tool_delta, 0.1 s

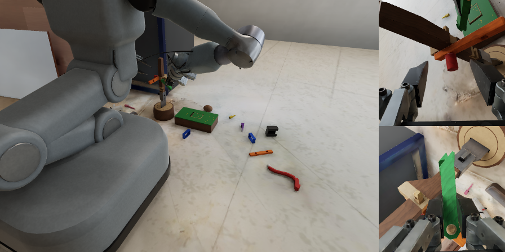R -131 505 1188, -38 63 68, -22 65 -72, 15. L -239 449 1253, 86 51 3, -40 70 -59, 49. Camera 755, 0 56 83, 100 0 0

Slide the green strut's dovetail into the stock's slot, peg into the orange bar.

R501506506501499508485 L482507504503497497499
